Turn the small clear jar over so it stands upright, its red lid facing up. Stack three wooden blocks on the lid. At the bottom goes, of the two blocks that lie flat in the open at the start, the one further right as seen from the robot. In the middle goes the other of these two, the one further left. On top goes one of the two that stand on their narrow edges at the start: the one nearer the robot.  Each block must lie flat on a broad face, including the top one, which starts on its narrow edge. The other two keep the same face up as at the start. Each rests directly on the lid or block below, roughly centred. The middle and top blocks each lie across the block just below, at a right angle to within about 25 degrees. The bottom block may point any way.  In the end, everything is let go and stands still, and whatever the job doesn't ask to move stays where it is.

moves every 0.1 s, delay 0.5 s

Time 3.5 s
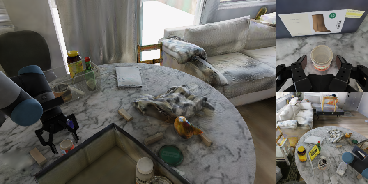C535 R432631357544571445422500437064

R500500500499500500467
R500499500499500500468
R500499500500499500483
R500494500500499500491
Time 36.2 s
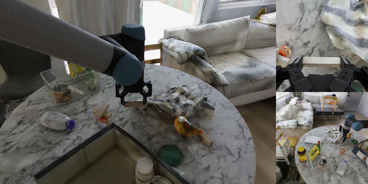C535 R488615398498600492600502500073

R464500485480511505490
R482508492490506503490
R493511497496502501490
R501509501
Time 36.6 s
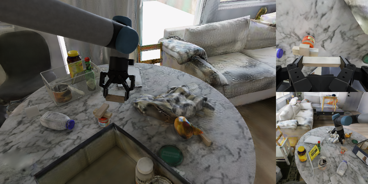C535 R470609397487585450597501476073

R500504500
hold
hold
hold
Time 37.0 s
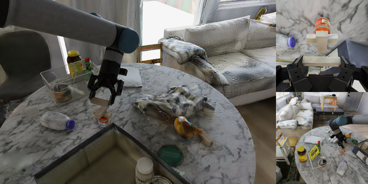C535 R458610393474571434593500463073

hold
R501503500
R501507500
R501510500
R500510499
R500509499
R500507499
R500506500
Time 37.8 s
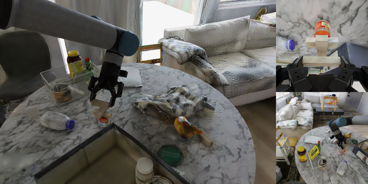C535 R458612393475571435593500464073

R500505499
R500503499
hold
hold
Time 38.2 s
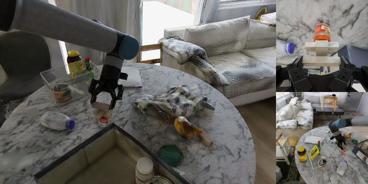C535 R458615393475571435593500464073

hold
R500501500499500501514
R500500500500500501511
R501496502500500500511
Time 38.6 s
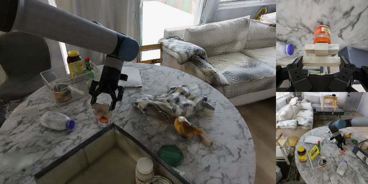C535 R458616393475571435593500464073

R502491504
R504480509
R505470513
R507458518
R507452520
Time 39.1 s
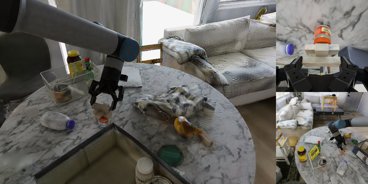C535 R458617393474571434593500464083

R506454518
R504460514
R503473509
R502481507
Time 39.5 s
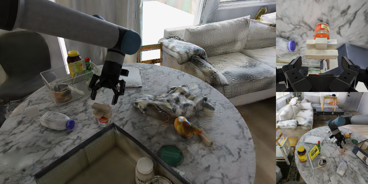C535 R459610396474571434593500464085

R501492504
R500496503
hold
hold
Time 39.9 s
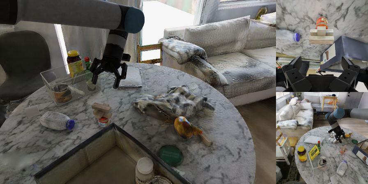C535 R462595401474571434593500464085

hold
hold
hold
hold
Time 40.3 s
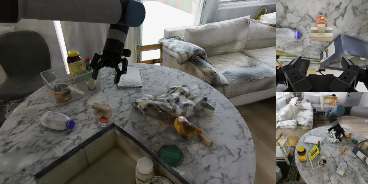C535 R462592402475571434593500464085

hold
hold
hold
hold
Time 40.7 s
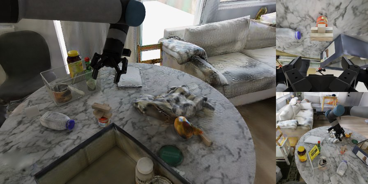C535 R462591403475571434593500464085

hold
hold
hold
hold
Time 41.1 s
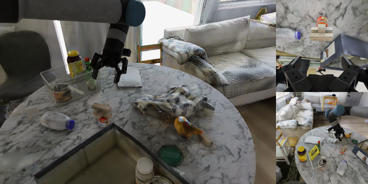C535 R462591403475571434593500464085

hold
hold
hold
hold
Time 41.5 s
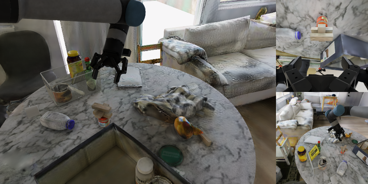C535 R462591403475571434593500464085

done
